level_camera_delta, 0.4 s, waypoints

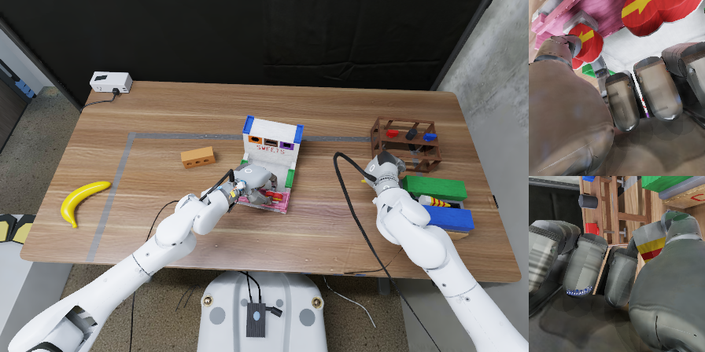R 374 735 380, 80 55 24, 24 8 -97, 31, tips -63 -144 230, -61 -186 231, -28 -145 132, -7 -147 129, 13 -153 122. L 28 791 349, 27 96 -2, 21 -4 98, 13, tips -63 156 215, -64 178 217, -33 152 123, -12 153 120, 8 159 113. Camera 848, 0 89 46, 100 0 0

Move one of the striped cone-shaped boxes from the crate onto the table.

R435573506500492501486 L500500500500500500487t500500500
